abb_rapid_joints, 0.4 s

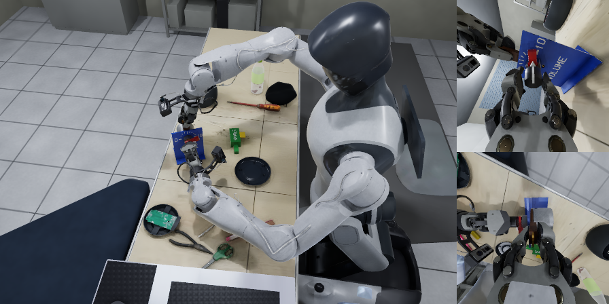R joints 34 -80 -32 -56 36 14 65, 592 -71 187, 29 13 -95, 40 -92 0, 15. L joints 40 -66 -40 -68 119 -2 37, 560 -9 123, 41 -91 5, -25 -16 -95, 34. Camera 291 835 1122, 9 -64 -76, -99 -15 1
T_ROB_R: MoveAbsJ [34.3,-80.4,-32.4,-55.8,36.4,14.5,65.2], vmax, fine, tool0;
T_ROB_R: g_MoveTo 15.2;
T_ROB_L: MoveAbsJ [40.1,-65.7,-40.4,-68.4,119.4,-1.9,37.1], vmax, fine, tool0;
T_ROB_L: g_MoveTo 34.3;

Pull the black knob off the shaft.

T_ROB_R: MoveAbsJ [34.2,-80.6,-32.5,-55.7,36.7,14.3,65.5], vmax, fine, tool0;
T_ROB_R: g_MoveTo 0.0;
T_ROB_L: MoveAbsJ [41.2,-63.0,-40.4,-70.6,120.1,-0.4,37.6], vmax, fine, tool0;
T_ROB_L: g_MoveTo 0.0;
